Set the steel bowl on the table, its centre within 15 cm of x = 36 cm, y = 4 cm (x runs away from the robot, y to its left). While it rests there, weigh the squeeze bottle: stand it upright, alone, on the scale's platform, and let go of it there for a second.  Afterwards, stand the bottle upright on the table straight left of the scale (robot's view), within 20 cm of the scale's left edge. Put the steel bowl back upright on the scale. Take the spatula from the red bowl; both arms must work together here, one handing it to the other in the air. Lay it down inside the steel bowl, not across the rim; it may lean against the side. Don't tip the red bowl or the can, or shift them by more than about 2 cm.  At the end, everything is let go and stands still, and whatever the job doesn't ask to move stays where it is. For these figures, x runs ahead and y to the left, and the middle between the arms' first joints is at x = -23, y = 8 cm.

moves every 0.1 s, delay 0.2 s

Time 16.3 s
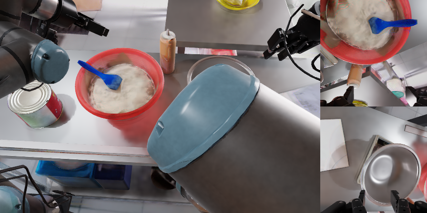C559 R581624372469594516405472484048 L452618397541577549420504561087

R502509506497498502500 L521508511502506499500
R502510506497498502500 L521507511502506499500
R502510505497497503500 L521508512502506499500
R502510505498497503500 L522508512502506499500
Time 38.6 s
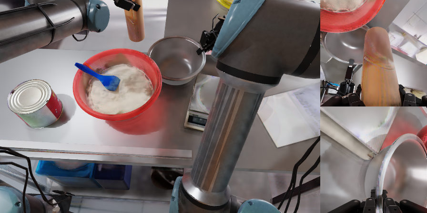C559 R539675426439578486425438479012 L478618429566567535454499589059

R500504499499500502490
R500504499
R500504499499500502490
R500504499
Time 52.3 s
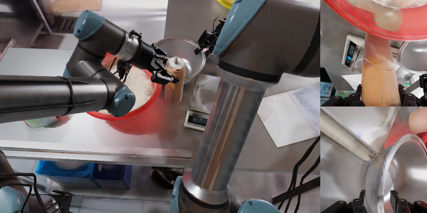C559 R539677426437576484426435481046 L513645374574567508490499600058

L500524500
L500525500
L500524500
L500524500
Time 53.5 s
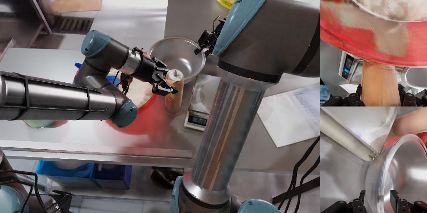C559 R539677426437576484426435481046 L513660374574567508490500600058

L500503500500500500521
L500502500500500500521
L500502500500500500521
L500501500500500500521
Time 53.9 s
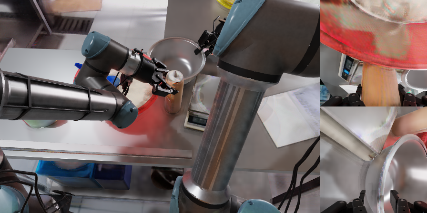C559 R539677426437576484426435481046 L513661374574567508490499600058

L493495499499500501517
L486489498
L472476497
L460463496
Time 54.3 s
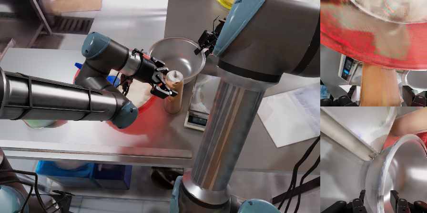C559 R539677426437576484426435481046 L513661373574567507490500600079

L454458496
L453457496
L464467497
L475478498
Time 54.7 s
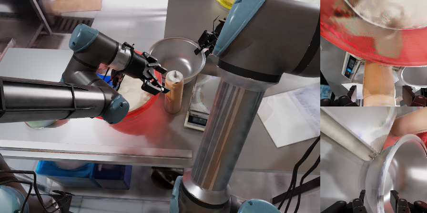C559 R539677426437576484426435481046 L503652373574567507490500600079

L486487499
L492493499
L496496500
L498498500
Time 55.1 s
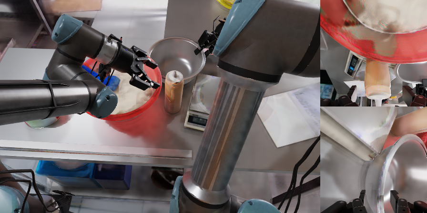C559 R539677426437576484426435481046 L498648372574567507490500600079

hold
hold
hold
hold
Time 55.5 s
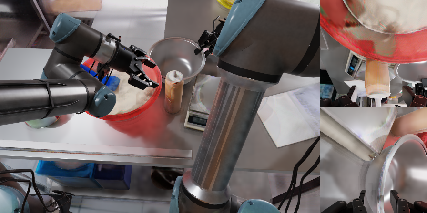C559 R539677426437576484426435481046 L497647372574567507490500600079

L498501502501500500500
L492503508503501503500
L481506517506502506500
L468509527509503511500
L453511537512504515500
L439513543514506520500
L425515545515509524500
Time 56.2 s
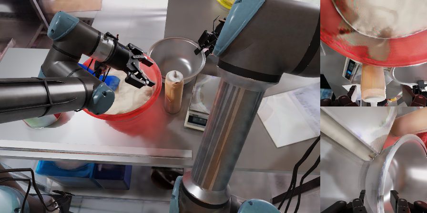C559 R539677426437576484426435481046 L493648376571570509492496600079

L413514544515511527500
L404513540514514529500
L398511534512516530500
L395508527509518530500
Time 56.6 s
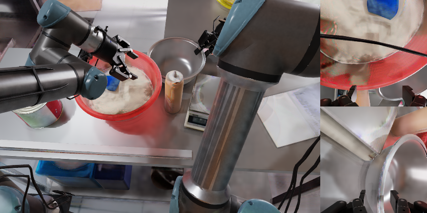C559 R539677426437576484426435481046 L477652386557581514500483598079

L396505519506519528500
L402502511503519526500
L413500505501517522500
L427498501500515518500
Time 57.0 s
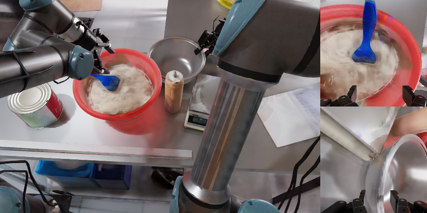C559 R539677426437576484426435481046 L452654394538591515519476595079

L446498499499511513500
L465498499500508508500
L480498500500504505500
L490499500500502503500
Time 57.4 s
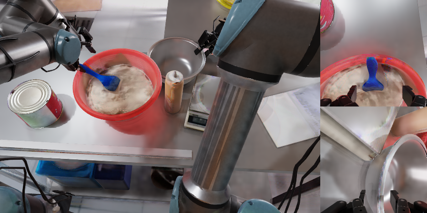C559 R539677426437576484426435481046 L434654394525596511534480592079

L495499501
L498499501
hold
hold
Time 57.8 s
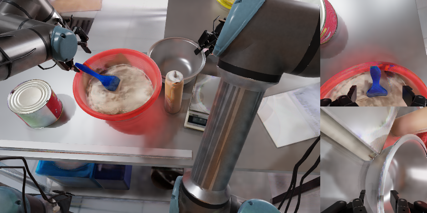C559 R539677426437576484426435481046 L430654394522597511537482591079

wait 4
R498502499501499497500
R496504499502499493500
R495505498502498491500
R495505498502498489500
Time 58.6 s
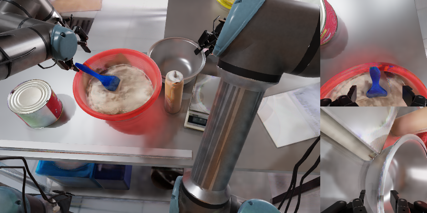C559 R539677426438577485426436480046 L430654394522597511538482591079

R496505498502498490500
R497504499502499492500
R498503499501499494500
R499501499501499497500
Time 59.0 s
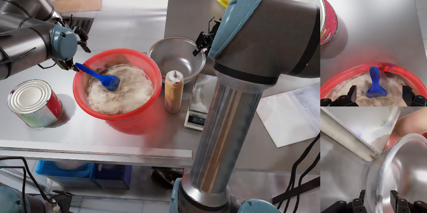C559 R538678426444581485421442478046 L430654394522597511537482591079

R499501499500500498460
R499500500500500499460
R500500500500500499460
hold
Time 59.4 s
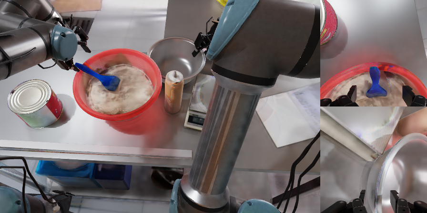C559 R537679426447583485420445477046 L430654394522597511537482591079

R500500500500500500465
R500500500500500500479
R499500500500500501486
R499500500500500501486
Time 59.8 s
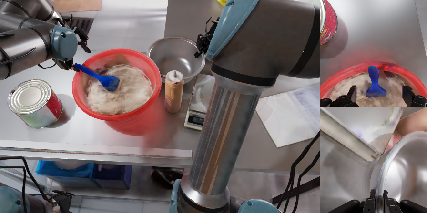C559 R537679426448584485419446477014 L430654394522597511537482591079

R499494500501500498486
R500488500503500495490
R500480500505500491490
R500474500507500488490
R500470500508500486490
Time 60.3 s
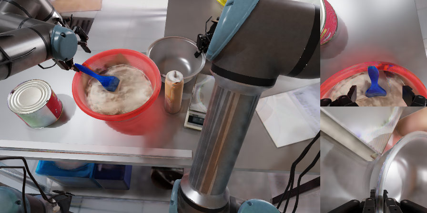C559 R537678426449585486418447477014 L430654394522597511537482591079

R500468500508500485490
R501467499509500485490
R501467499510500485490
R502467498510500485490
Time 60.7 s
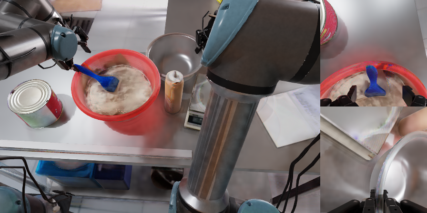C559 R537671426458590491413457474014 L430654394522597511537482591079

R503467498511500485490
R504468499509500484490
R505469501507500484490
R506468501505501483490
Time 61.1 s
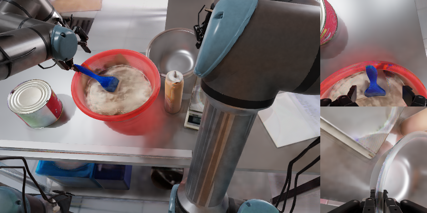C559 R537663425470595499409471471014 L430654394522597511537482591079

R508467502504501483490
R514463502507501485490
R519461502509500487490
R525457501507500493490
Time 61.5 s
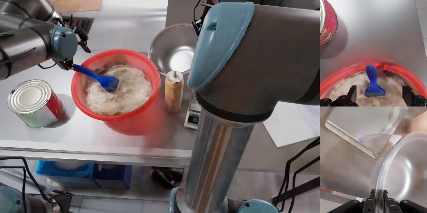C559 R539655425484599504406486470014 L430654394522597511538482591079

R530453501503500498490
R530462499
R530470497498500503490
R527479495498500504490
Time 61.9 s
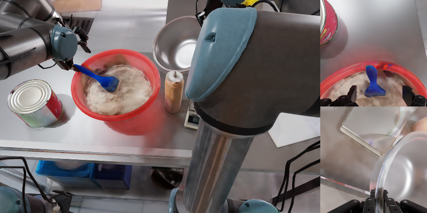C559 R544646425490599508405493470014 L430654394522597511538482591079

R525486494498500504490
R523489494498500504490
R521491494498500503490
R519493494498500503490
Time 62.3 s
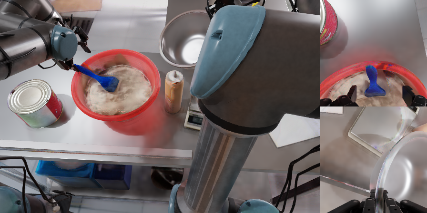C559 R550640424487599507405489470014 L430654394522597511538482591079

R517494495498500503490
R514495496
R513496496
R512496496499500502490
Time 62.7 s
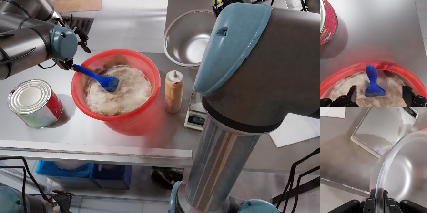C559 R555638422483599505406486470014 L430654394522597511538482591079

R511496497
R511496497
R510497497499500501490
R510497498
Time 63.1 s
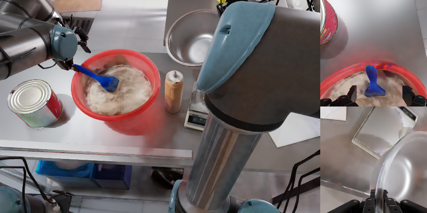C559 R557638421482598504406484470014 L430654394522597511538482591079

R509497498499500501490
R508498498
R508498498
R507499499500501501490
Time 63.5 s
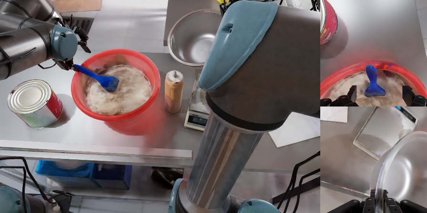C559 R559637421481598503406483470014 L430654394522597511538482591079

R507498499
R506498499
R506498499500500501490
R505499499
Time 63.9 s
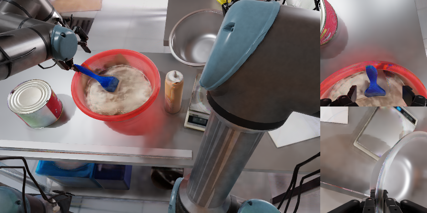C559 R560637420480598503406482470014 L430654394522597511538482591079

R505499499
R505499499
R506498499
R506498499500500501490
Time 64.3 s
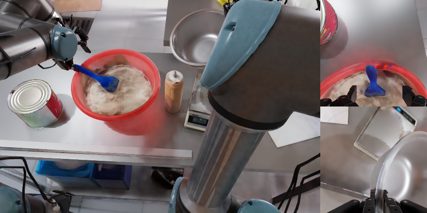C559 R561637420479598502406481470014 L430654394522597511538482591079

R506498499
R506498499
R505499499
R504499500
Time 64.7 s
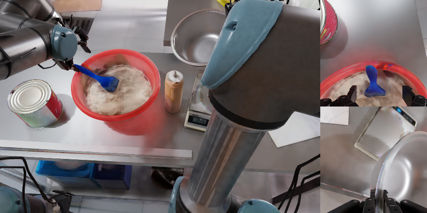C559 R562636419479598502407480470014 L430654394522597511538482591079

R503499500
R502499500
R502499500
hold
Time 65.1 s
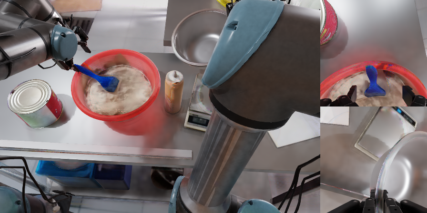C559 R563636419478598502407480470014 L430654394522597511538482591079

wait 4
R507509491497500502490
R523529466493500508490
R539553433488500516490
R547571403486501525490
R538560416489501522490
R530557411491502524490
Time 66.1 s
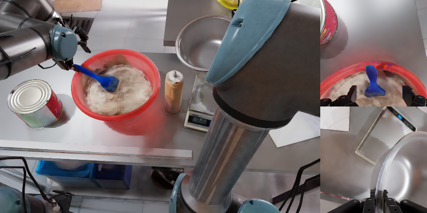C559 R569644409471596496409471472014 L430654394522597511538482591079

R519544427494502521490
R511530447496502516490
R505519466498501510490
R502510481499501506490
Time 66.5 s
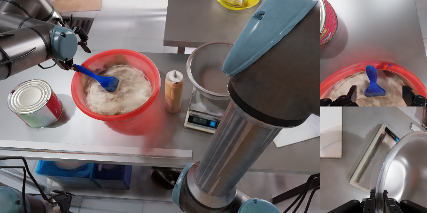C559 R577657389454588490415453476014 L430654394522597511538482591079

R500505491499501503490
R499503495
R499502498
R499501499
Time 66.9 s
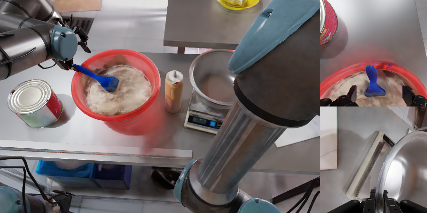C559 R578659385450586489417449477014 L430654394522597511538482591079

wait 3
R500506500
R500512500
R500513501
R500514501
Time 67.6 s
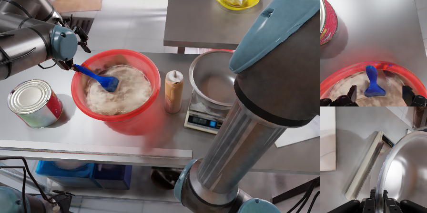C559 R577660385449585489418448477014 L430654394522597511538482591079

R500513501
R500510500
R500506500
R500504500
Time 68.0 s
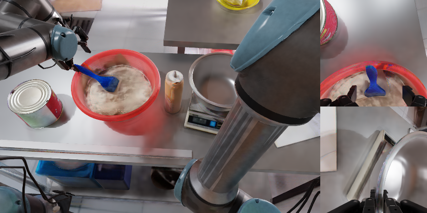C559 R577663385449585489418448477014 L430654394522597511538482591079

R500502500
R500502500500499500537
R500501500500499500537
R500501500500499500537
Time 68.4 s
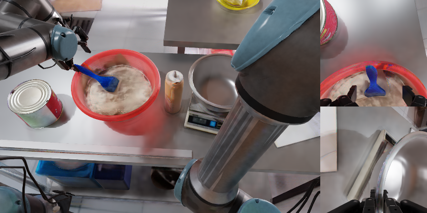C559 R577664385449585489418448477014 L430654394522597511538482591079

R500501500500499500537
R504493501500500500530
R508486502500500500515
R512471503500500500527
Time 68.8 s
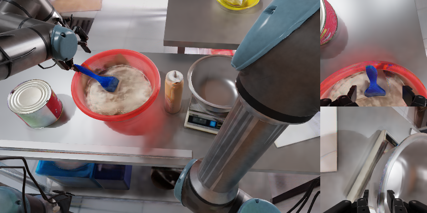C559 R577664385449585489418448477049 L430654394522597511538482591079

R516457502500500500525
R508452499500500500525
R499449495501501499526
R496461495501501499516
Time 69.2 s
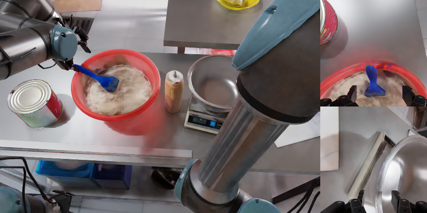C559 R580659385449585488418448477055 L430654394522597511538482591079

R495473495
R496484497
R498491499
R499495500
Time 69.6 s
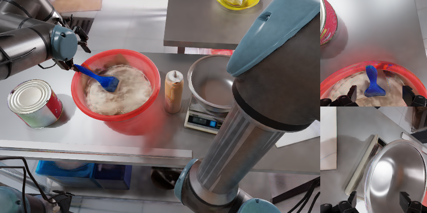C559 R579649384449585489418448477076 L430654394522597511538482591079

R499497500
R499498500
hold
hold
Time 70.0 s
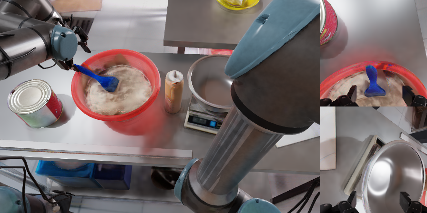C559 R579648384449586489417448477076 L430654394522597511538482591079

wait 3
R499500499500498500500
R496496499503494500500
R491490497507488500500
R485483495512481499500
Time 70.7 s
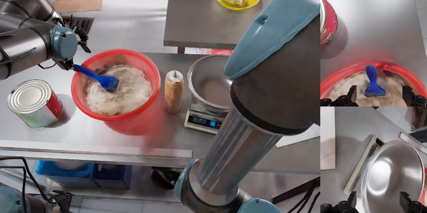C559 R579647384449586490418449476076 L430654394522597511538482591079

R479476493517474498500
R473471490521467497500
R468467488524461497500
R464464486527456496500
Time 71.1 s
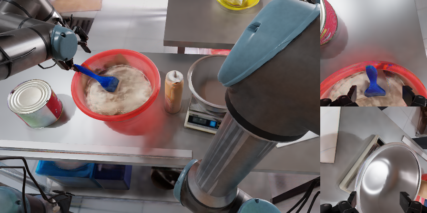C559 R575644383451587490422452461076 L430654394522597511538482591079

R462462483528453496500
R461462482528452495500
R462463480527452495500
R463466480526454495500
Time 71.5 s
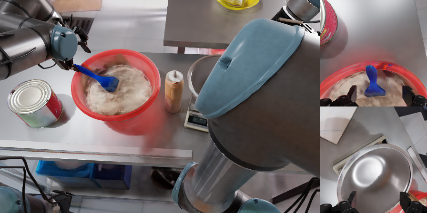C559 R567635380457590494440466428076 L430654394522597511538482591079

R466469480524457495500
R470474482521461495500
R476479484517468495500
R483485488512476496500
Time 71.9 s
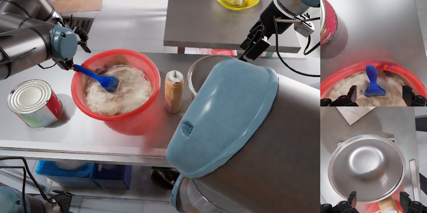C559 R558627375462592498472486405076 L430654394522597511538482591079

R489490492508485497500
R494494496504491498500
R497497498502495499500
hold
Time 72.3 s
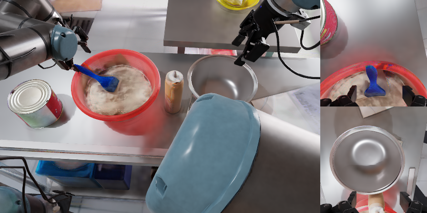C559 R553623372465594501493498400076 L430654394522597511538482591079

hold
hold
hold
hold
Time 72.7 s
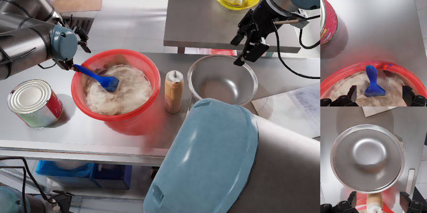C559 R552622372466594501496500400076 L430654394522597511538482591079

L500506498500497500460
L500512496501494500460
L501513495501494500460
L502516495501494501490
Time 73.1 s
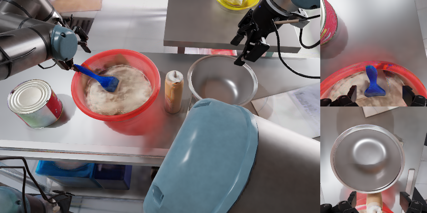C559 R553622372466594501496500400076 L430654394521597511536482591079

L502518496501494501469
L503521497500494501483
L503519498500495501500
L503521499500496500500
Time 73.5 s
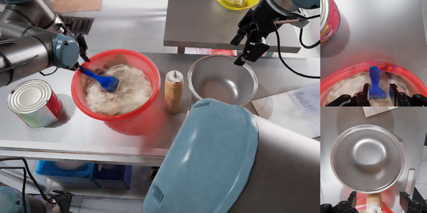C559 R553622372466594501496500400076 L430658393520597513532481593039

L504522500
L504523501
L504520501
L504520502
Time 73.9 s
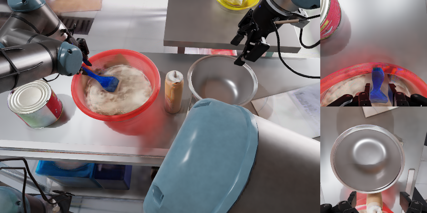C559 R553622372466594501496500400076 L431663393520597514529481594034

L504521502
L503518502
L503516502
L503514501
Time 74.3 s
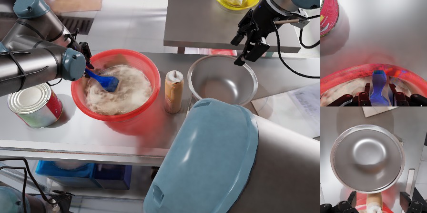C559 R553622372466594501496500400076 L432667394520597514528481594034

L502510501
L501507500
L501504500500500500465
L500503500500500500465
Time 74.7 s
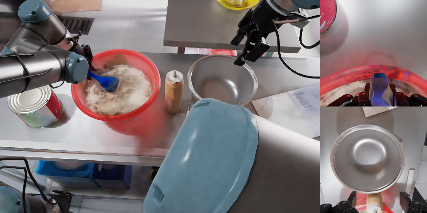C559 R553622372466594501496500400076 L432670394520597514528481594034

L500502500500500500465
hold
L500501500500500501477
L500501499500500501478
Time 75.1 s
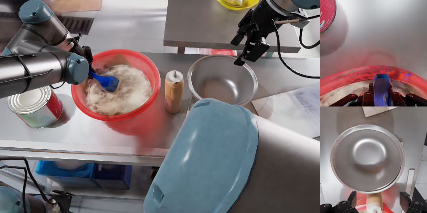C559 R553622372466594501496500400076 L432671394520597514528480594022

L500494499500500501478
L500486499
L501470499
L502455501
L508440501
